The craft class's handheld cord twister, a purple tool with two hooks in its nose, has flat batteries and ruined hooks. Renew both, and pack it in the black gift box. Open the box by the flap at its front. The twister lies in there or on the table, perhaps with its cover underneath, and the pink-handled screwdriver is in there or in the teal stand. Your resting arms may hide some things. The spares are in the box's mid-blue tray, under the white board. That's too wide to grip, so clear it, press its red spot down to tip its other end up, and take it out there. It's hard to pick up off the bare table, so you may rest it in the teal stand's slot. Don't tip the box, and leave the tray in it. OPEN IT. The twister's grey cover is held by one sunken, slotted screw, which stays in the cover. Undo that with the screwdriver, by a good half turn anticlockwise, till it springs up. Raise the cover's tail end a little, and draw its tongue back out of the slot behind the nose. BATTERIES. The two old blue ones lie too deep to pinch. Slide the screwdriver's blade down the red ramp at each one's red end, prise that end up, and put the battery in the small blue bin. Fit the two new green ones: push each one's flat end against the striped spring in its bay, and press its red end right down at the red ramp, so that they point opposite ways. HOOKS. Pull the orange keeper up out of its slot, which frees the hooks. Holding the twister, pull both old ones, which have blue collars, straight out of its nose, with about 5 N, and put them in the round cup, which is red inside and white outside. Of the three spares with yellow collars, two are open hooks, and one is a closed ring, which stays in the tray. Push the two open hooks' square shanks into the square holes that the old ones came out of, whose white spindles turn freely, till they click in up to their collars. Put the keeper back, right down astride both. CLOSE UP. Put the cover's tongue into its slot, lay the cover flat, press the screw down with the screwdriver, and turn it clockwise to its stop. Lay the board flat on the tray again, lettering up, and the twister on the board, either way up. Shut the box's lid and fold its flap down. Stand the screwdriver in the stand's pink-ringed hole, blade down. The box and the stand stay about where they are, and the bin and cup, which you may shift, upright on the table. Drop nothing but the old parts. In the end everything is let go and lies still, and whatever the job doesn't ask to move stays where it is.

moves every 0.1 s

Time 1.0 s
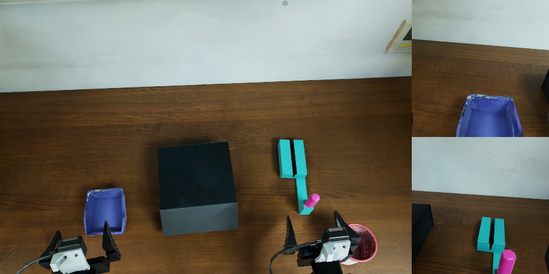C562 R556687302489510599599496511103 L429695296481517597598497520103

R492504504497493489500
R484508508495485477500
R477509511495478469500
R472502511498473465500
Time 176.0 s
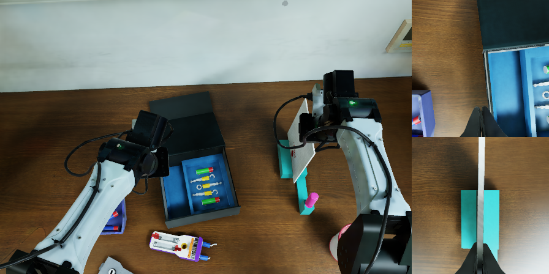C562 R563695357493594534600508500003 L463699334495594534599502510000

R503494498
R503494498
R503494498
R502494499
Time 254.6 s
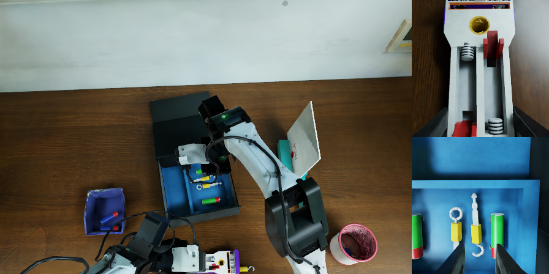C562 R496720339470595494480500598024 L491735281563578503504500400044

R507520495500499493500
R509520492498499492500
R510517491497499492500
R510516491497499492500
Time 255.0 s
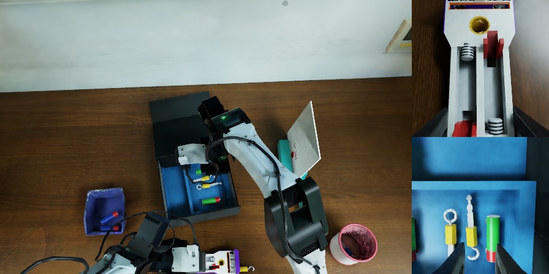C562 R495721339470595495480499598024 L491735281563578503504500400044

R509515492498499492500
R509514492498499492500
R509514492498499493500
R508513492497499494500
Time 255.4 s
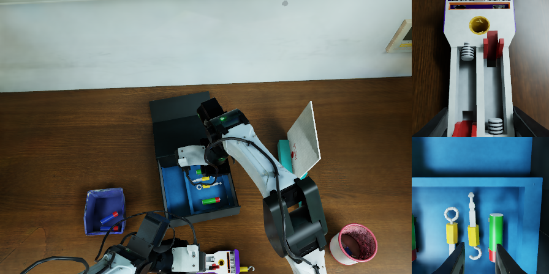C562 R496723339473596494480500598024 L491735281563578503504500400044

R507510494498499495500
R504505497
R502501498
hold
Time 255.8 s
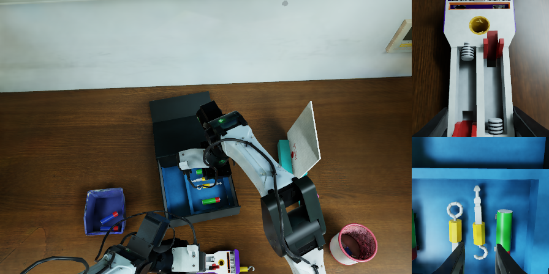C562 R498725338477597493479502598024 L491735281563578503504500400044

hold
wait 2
R500504500500499501500
R499508500500498501500
R500510500500497501500
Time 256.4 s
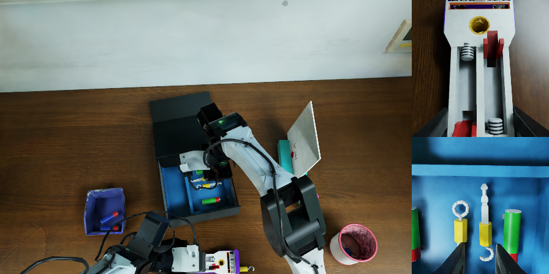C562 R498726337478597492478503597024 L491735281563578503504500400044

R498507503
R498508504501498501500
R498510504500498501500
R498511504501497501500
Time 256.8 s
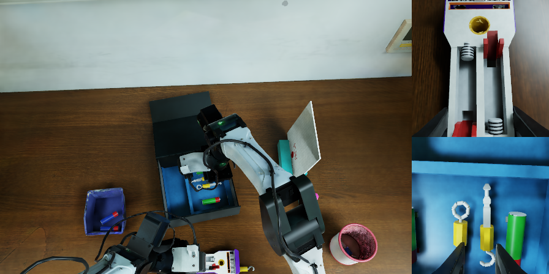C562 R499728336478597491475504597024 L491735281563578503504500400044

R498511504501497502500
R498508504501498502500
R499507502
R500507501
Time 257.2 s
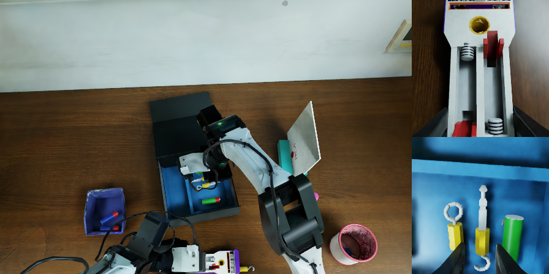C562 R498729337478597492473502596024 L491735281563578503504500400044

R500507501
R500507501
R500507501
R500506500
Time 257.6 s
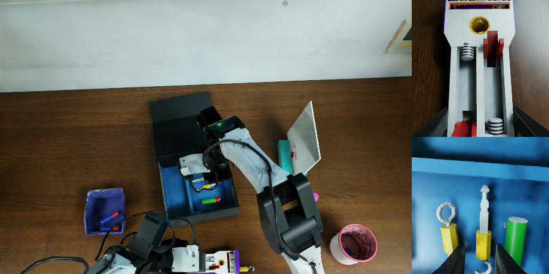C562 R498731337478597491473503596024 L491735281563578503504500400044

R499501501
R499499502
R498499501
R498499501
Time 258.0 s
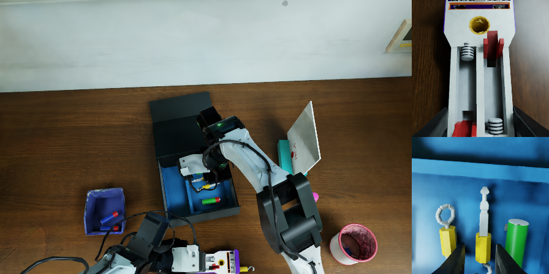C562 R498731337477597491473503596024 L491735281563578503504500400044

hold
hold
hold
hold
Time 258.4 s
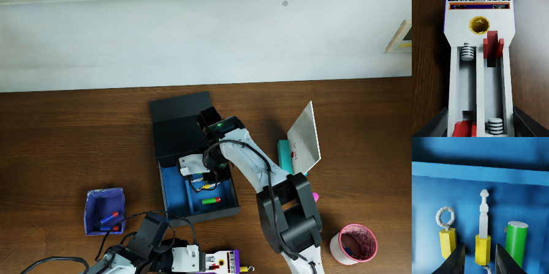C562 R497731337477597490473503596024 L491735281563578503504500400044

R500499501501500499476
R500499501501500499476
R501499501500500499491
R502499501500500499491
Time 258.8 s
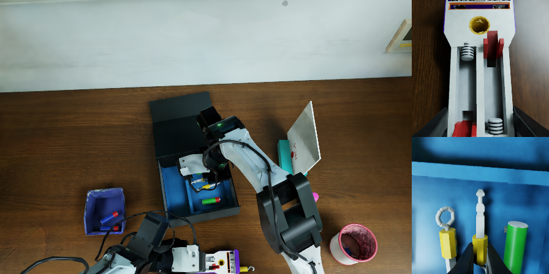C562 R497731337477597491473503596010 L491735281563578503504500400044

R501499501501500499491
R498490506503500501491
R497481510506500502491
R497457509506500502491
R497434508506500502491
R499423506505500502491
R501424503505501502491
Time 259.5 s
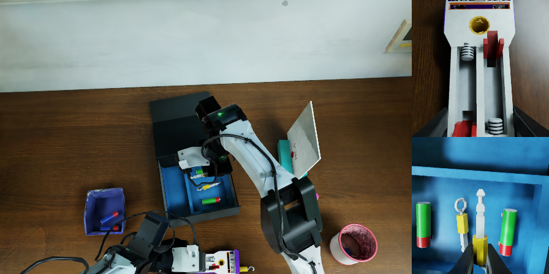C562 R498718336478597488473506596010 L491735281563578503504500400044

R509441491502502501491
R516457481499503501491
R522464473496504500491
R527468467494505500491
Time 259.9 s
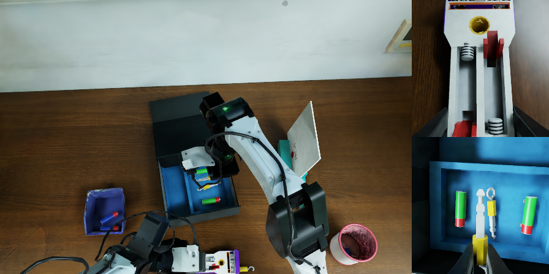C562 R503710329481596481474513596010 L491735281563578503504500400044

R528472467495506501491
R527476465494506501491
R526480464493507501491
R525483464493507501491
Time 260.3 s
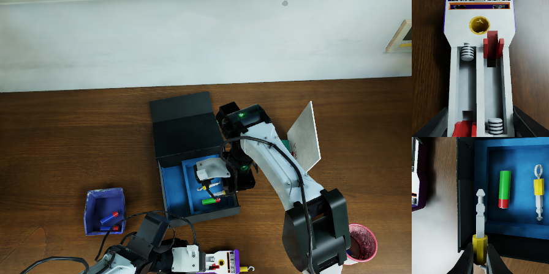C562 R513708318484595472479524595010 L491735281563578503504500400044

R526485463493507501491
R517484474496506502491
R516490476497506503491
R517497474496506503491
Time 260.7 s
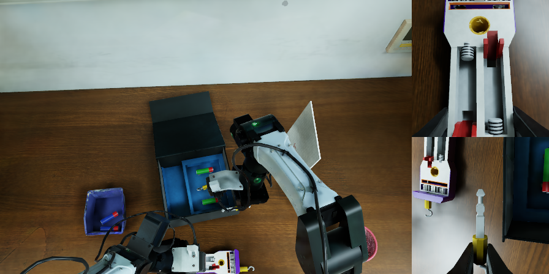C562 R520709308484592463484534593010 L491735281563578503504500400044

R519501472495506502491
R518505474496506502491
R517508474497505503491
R518510473496505503491
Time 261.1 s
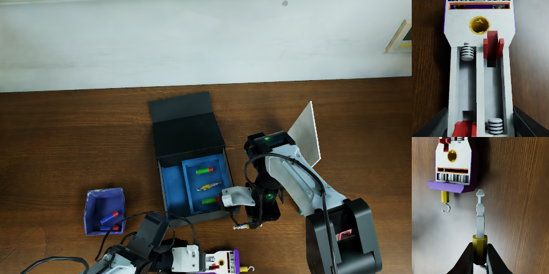C562 R527716298483588456490543590010 L491735281563578503504500400044

R512502483499504503491
R512503484499503504491
R513507482499504504491
R517511476497504504491
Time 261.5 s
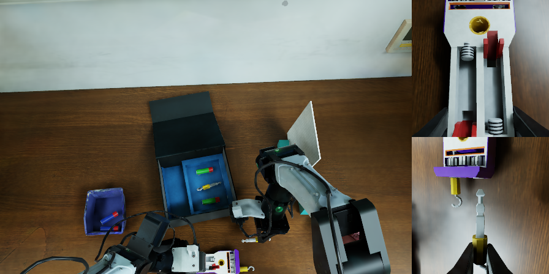C562 R533722291481585450494550587010 L491735281563578503504500400044

R512505483499503503491
R506506489501502503491
R502508495503501504491
R502510494502502503491
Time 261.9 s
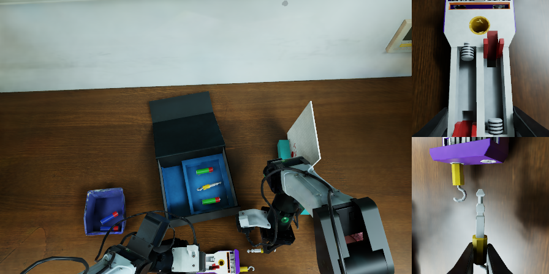C562 R536727287480583448496552585010 L491735281563578503504500400044

R501509494501502503491
R501506495500502503491
R497504497
R495504499
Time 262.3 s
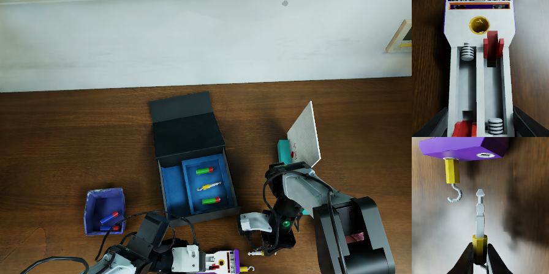C562 R536730286479583449496551586010 L491735281563578503504500400044

R493505498
R493506497
R492506497
R491505497
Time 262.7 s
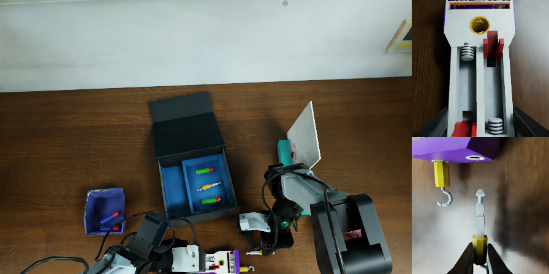C562 R535733286478584450496551586010 L491735281563578503504500400044

R492503496
R494501496
R495499496
R496499497
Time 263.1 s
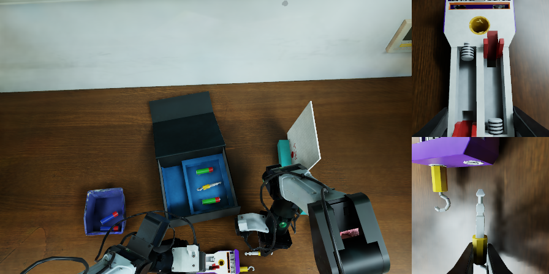C562 R534733286478583449496551586010 L491735281563578503504500400044

R496499497
R496499498
R497499499
hold
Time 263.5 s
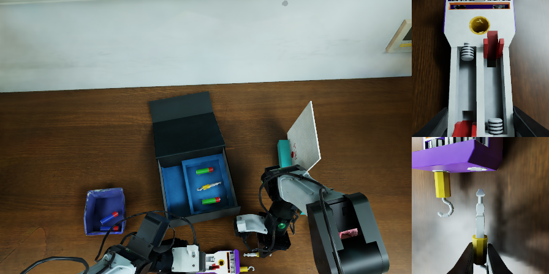C562 R533733285477583449496552585010 L491735281563578503504500400044

hold
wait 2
R498499500
R495499500501499499491
R492499500
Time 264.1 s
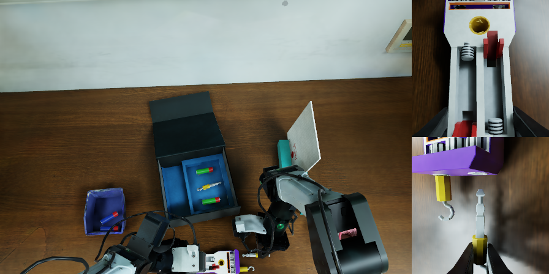C562 R532733285477583448496552585010 L491735281563578503504500400044

R493498500
R496498501
R498498502
R499498503
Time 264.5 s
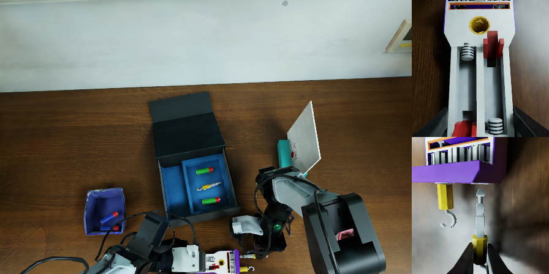C562 R531733284478583448496552585010 L491735281563578503504500400044

R499498503
R499498503
R499498503
R500498503
R500498503
R500498503
R500498503
R500498502
R500498503
R499498503
R500498503
R500498502
R500498502
hold
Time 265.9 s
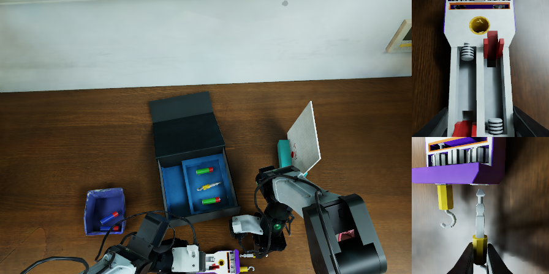C562 R531733285478583449496551586010 L491735281563578503504500400044

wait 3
R497500500
R494500500
R494500499
R495501498
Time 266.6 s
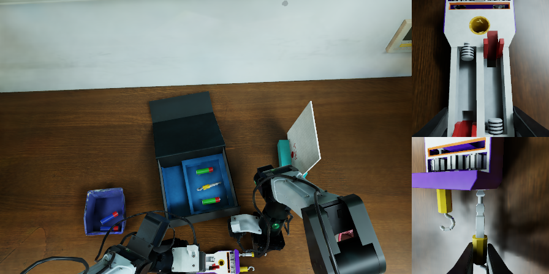C562 R530733285478583449496551586010 L491735281563578503504500400044

R497501498
R497501499
R497501499
R498501499
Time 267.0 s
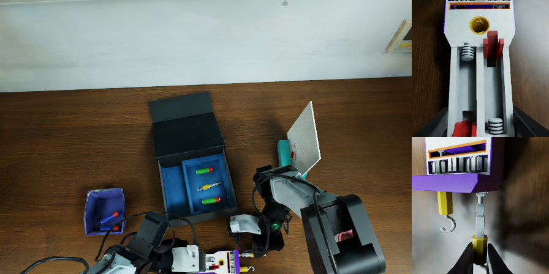C562 R530733285478583449496551586010 L491735281563578503504500400044

R498501499
hold
hold
hold
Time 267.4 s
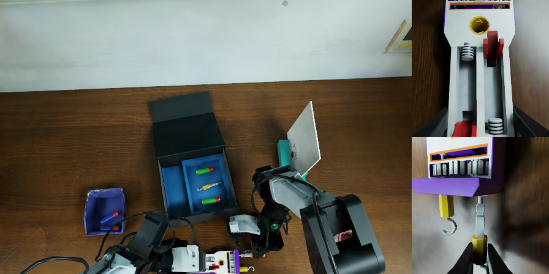C562 R529733285478583449496551586010 L491735281563578503504500400044

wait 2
R494501501500500501491
R489500501500501503491 L500501500500501499490
R486500501500501503491
R484499501500501504491 L501501498
R481499501500501504491 L501501498
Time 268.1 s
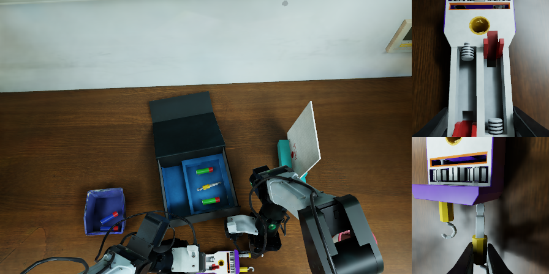C562 R527733285478583450495551586010 L491735281562578503504501400044

R481499501499501504491 L501501498
R485499502499502503491 L501501498
R485499503499503503491 L501501498
R482499503499502504491 L501501498
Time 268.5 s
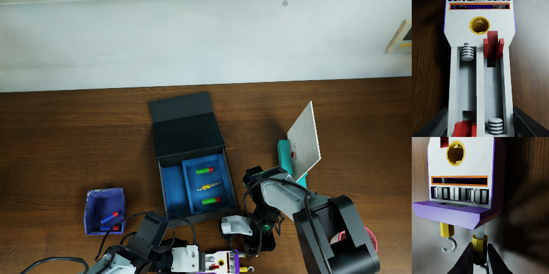C562 R524733285478584450495550586010 L491735281563578503504500400044

R480498502499502505491 L501501497
R482498502498503506491 L501501498
R483498503498503506491 L501501498
R483498503498503507491 L501501498
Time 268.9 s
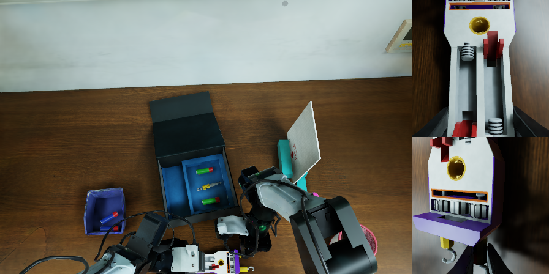C562 R522733285478584451495550587010 L491735281563577503504500400044

R481498504499503508491 L501502498
R483497503498503507491 L500502498
R484497503498503507491 L500501498
R488498503498502506491 L500501498
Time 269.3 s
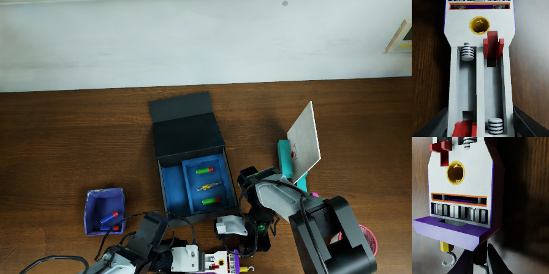C562 R521733285477584451495550587010 L491735281563577503504500400044

R491499502498501504491
R493499501498501503491 L500501499
R496500501498501502491
R499501501498501501491 L499501499
R501502500498500500491
R502502500
R502502500
R502502500
R502502500
R502502500
R501502500
hold
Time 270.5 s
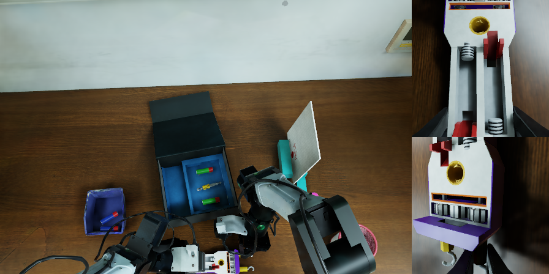C562 R521733285478584450495550586010 L491735281563577503504500400044

hold
hold
hold
hold
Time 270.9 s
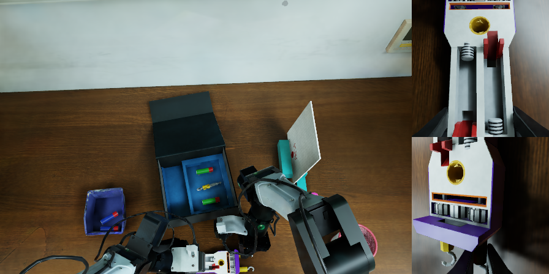C562 R521733285477583449495551586010 L491735281563577503504500400044

hold
hold
hold
R501501500500500499515 L499501500499499501535
R501501500500500499515 L499501500499499501535
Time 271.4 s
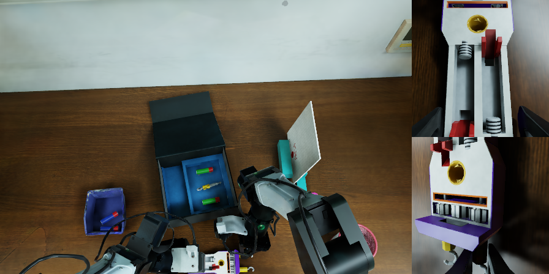C562 R522733284477583449495552585018 L491735280563578501503499400066

R500500500500500499512 L500499502500499500522
L501496505
L501497505
L501497505
L501497504
L501497504
L501497504
R499495506503500500500 L501497504
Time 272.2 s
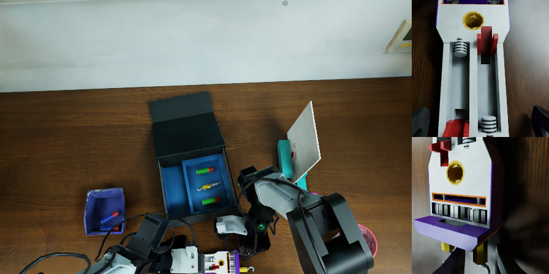C562 R521733285477583449495552586024 L491736280563578501503498400078

R497490512506500502500 L501497504
R499473505503500500500 L500495507503499500500
R503456495499500499500 L498493509504498499500
R503462496 L491474508503498499500
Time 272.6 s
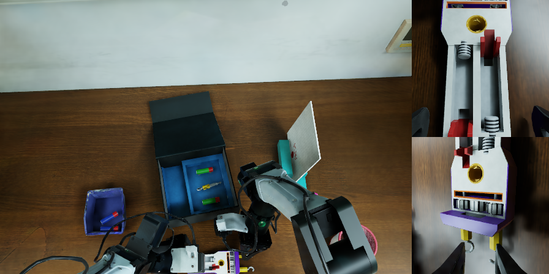C562 R522727284479582446496554584024 L491735280563578502504499400078

R500478503504500501500 L484457505
R500491502 L487454500506507506466
R501494499 L494460496510517511466
R501494499 L494478486511526520484
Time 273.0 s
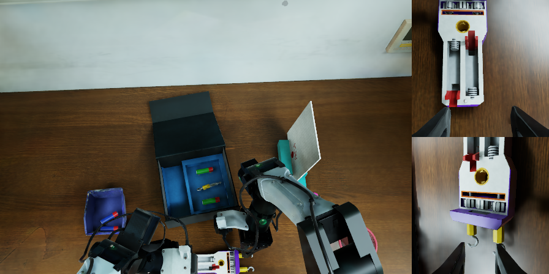C562 R521723285478583448496552585024 L485722275555583496499495400045

R501494499 L492490482513532525500
R501495500 L490497482516535528500
R501496500 L489499484518536528500
R501498500 L487500486519535527500
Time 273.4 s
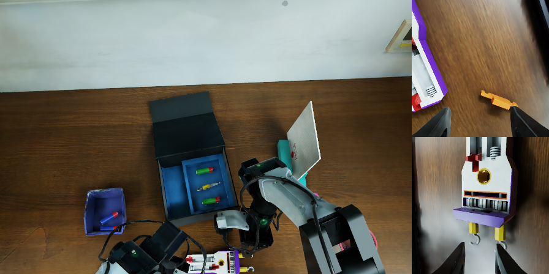C562 R521722285478583449496551586024 L483721265526596488463499407044

L487500489519535527500
L488503494516528522500
L492506500514522516500
L493513505509513511500
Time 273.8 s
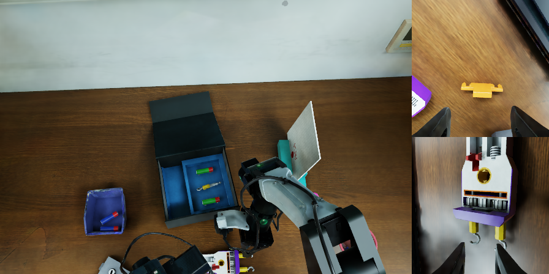C562 R522722285478583449496551586024 L481721261506600497439501421044

L494518505505507507500
L493516503502504506500
L491512498500504506500
L492508498500504505500
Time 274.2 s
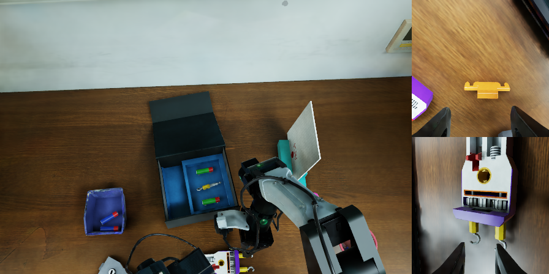C562 R522722285478583449496551586024 L481724262502600501436502423044

L493507498500503504500
L493507498500503504500
L494507498500503504500
L495505498499503503500
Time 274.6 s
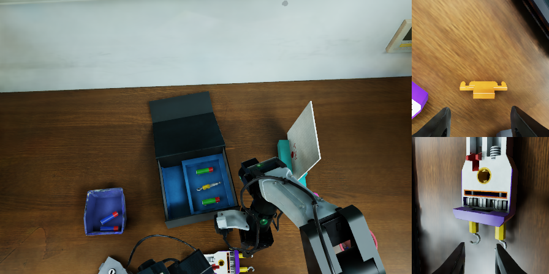C562 R522722285478583449496551586024 L480725262500600501435501424044

L497503499
L499502499
L499501500
hold
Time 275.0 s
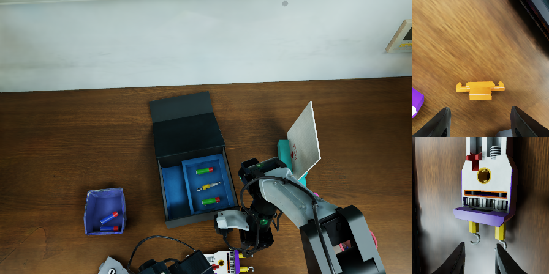C562 R522722285478583449496551586024 L479726262499600500434500425044

hold
hold
L500503500
L500507500
L499510500
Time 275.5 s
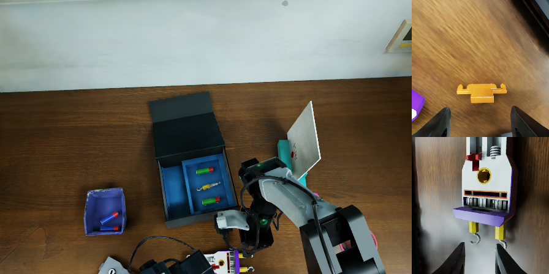C562 R522722285478583449496551586024 L479727262499600501434500425044

L499510499
L499509499
L499509500500499500500
L499507500
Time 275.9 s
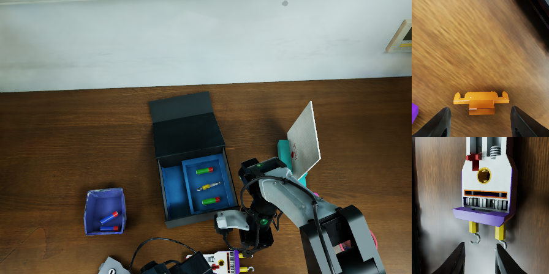C562 R522722285478583449496551586024 L479730262499600501434500425044

L499507500
L499507500
L499506500
L499503500
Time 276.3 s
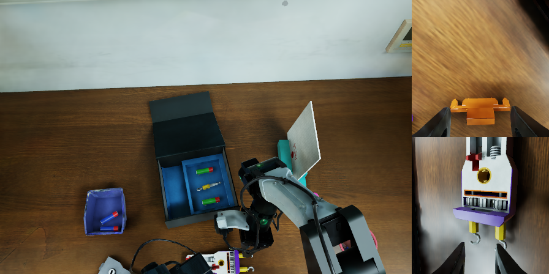C562 R522722285478583449496551586024 L479732262499600500434500425044

hold
hold
hold
R516488505500508500500 L500500500500499500465
R533477510500516500500 L500500500500499500465
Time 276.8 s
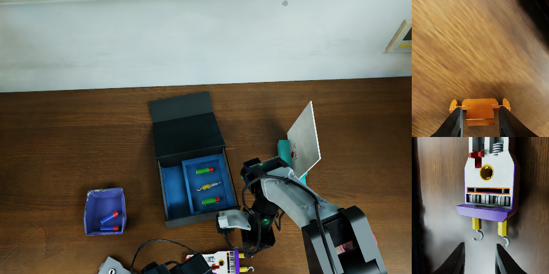C562 R524720285476583449499552585024 L479733262499600500434500425022

R546470516501523500500 L500477500500499500483
R548469518501524500500 L500455500500499500491
R547473518501523500500 L521447513502491497491
R547475523503523500500 L544451528506482493491
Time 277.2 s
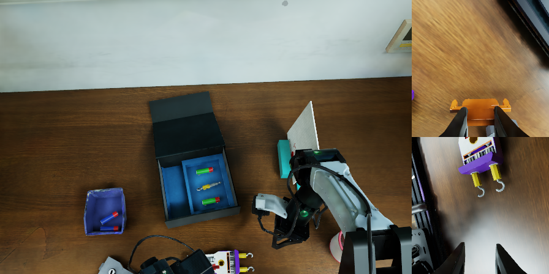C562 R540709290463582456525554580024 L479722262496600499436496423019

R549481526504523500500 L554468532504471495490
R551487526504523500500 L556481532502464498490
R552497525504523500500 L560489533501460499490
R553504524503524500500 L561492534501457498490
